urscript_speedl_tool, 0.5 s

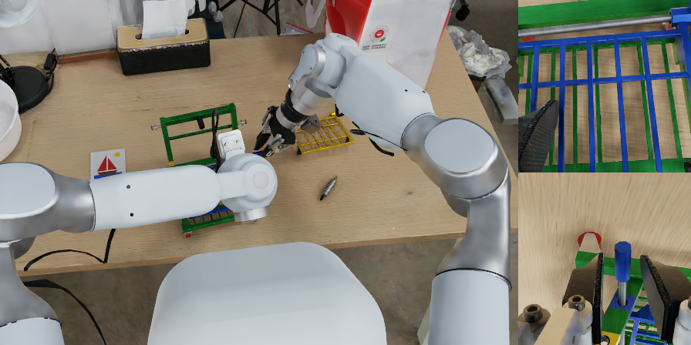R 0 965 823, -45 89 3, 27 18 -95, 21. L -77 967 741, -19 78 60, 96 2 28, 80. Camera 1037, 0 78 62, 100 0 0

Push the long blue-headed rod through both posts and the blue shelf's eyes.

speedl(in_tool([0.006, 0.001, 0.006, -0.05, -0.10, -0.06]), a=5) # right
rq_move(197) # right
speedl(in_tool([0.004, 0.000, 0.000, -0.01, -0.02, -0.01]), a=5) # left
rq_move(151) # left
